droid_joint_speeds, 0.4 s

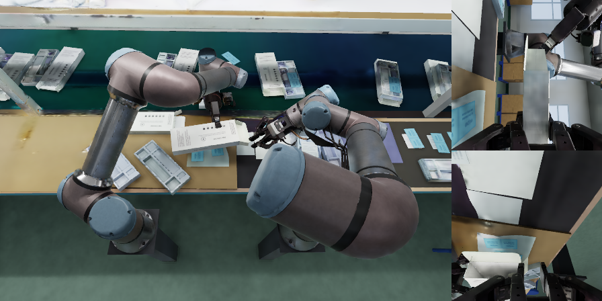R joints 63 -107 137 -90 -56 -136, 296 -137 148, -12 70 -71, -98 -17 -1, 26. L joints 57 -36 67 -31 -133 -89, 380 0 122, -99 -17 0, 0 1 100, 33. Camera -175 -5 930, 49 -3 -87, -1 -100 2

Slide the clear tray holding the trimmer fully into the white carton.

[0.42, 0.45, -0.10, -0.62, 0.19, 0.46, 0.71, 0.00, 0.00, 0.00, 0.00, 0.00, 0.00, 1.00]
